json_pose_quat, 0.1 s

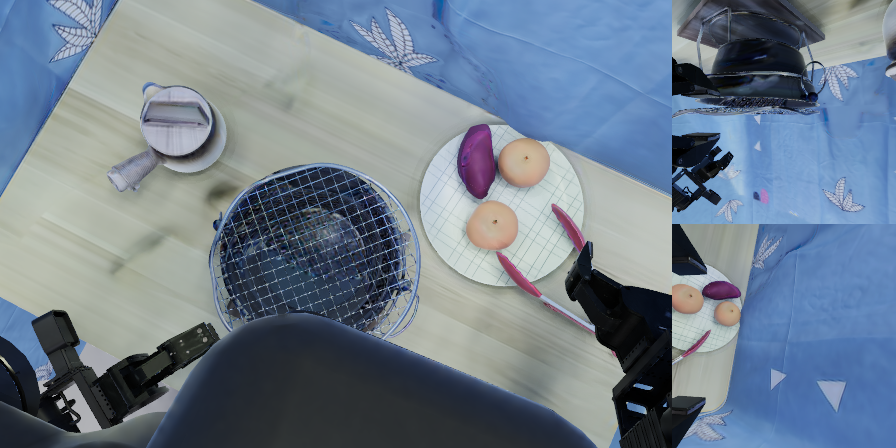R 352 -224 311, 78 13 -61, 15 -99 -2, 107. L 86 175 181, 84 -55 0, 0 0 100, 35. Camera 157 32 965, 15 7 -99, 40 -92 0
{"right": {"position": [0.352, -0.224, 0.311], "rotation": [0.043, -0.895, -0.061, -0.440], "gripper": 0.107}, "left": {"position": [0.086, 0.175, 0.181], "rotation": [0.621, 0.624, 0.335, 0.337], "gripper": 0.035}}

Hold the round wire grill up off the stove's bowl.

{"left": {"position": [0.106, 0.163, 0.179], "rotation": [0.621, 0.622, 0.334, 0.340], "gripper": 0.034}}
